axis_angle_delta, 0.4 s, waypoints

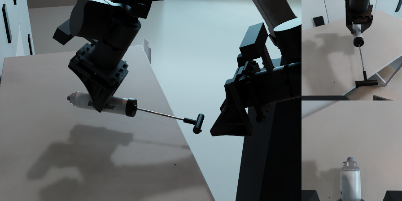R 487 -142 56, 43 -24 -87, -50 -86 -1, 31. L 286 11 85, 75 -48 -45, -54 -84 1, 74. Camera 556 639 542, -18 -83 -52, -98 21 0

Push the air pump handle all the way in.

right position: 0.3 -1.9 0.0; rotation: -0.03 0.18 -0.98 9.2; gripper: 0.0
left position: 0.3 -1.3 -1.8; rotation: 0.02 -0.14 -0.99 5.0
